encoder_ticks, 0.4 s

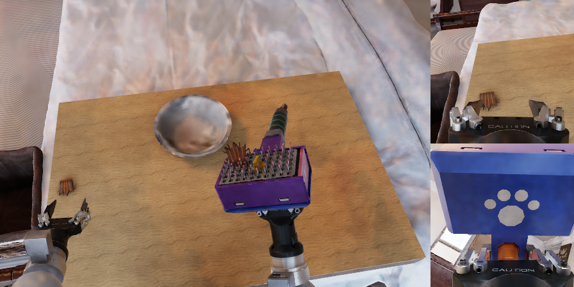R joints -76 55 -5 119 -24 11 48, 429 -121 365, 86 16 49, -7 -91 42, 42. L joints 136 10 -49 -127 -77 -26 -55, 428 368 148, 86 14 -49, 11 -99 -10, 73. Camera 86 -6 977, 53 0 -85, 0 -100 0
1186,2668,1991,3396,1780,2168,2589,42,3599,2164,1490,607,1176,1755,1421,73

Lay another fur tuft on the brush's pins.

1186,2668,1991,3396,1780,2168,2589,28,3571,2135,1462,629,1059,1806,1484,73
